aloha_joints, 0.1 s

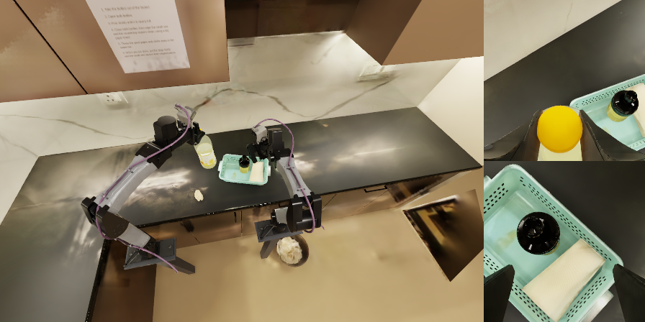R joints -1 67 57 -27 -21 -17, 336 -263 208, 74 35 -57, 44 -90 1, 87. L joints -40 91 95 -20 0 0, 377 -3 367, 74 -62 -26, -64 -77 1, 31. Camera -233 -82 971, 57 -10 -82, -18 -98 0
[-0.693, 1.588, 1.666, -0.341, 0.002, -0.004, 0.35, -0.016, 1.170, 0.988, -0.472, -0.374, -0.289, 1.00]

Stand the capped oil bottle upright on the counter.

[-0.628, 1.497, 1.535, -0.329, 0.023, 0.008, 0.00, 0.078, 1.213, 0.973, -0.414, -0.292, -0.213, 1.00]
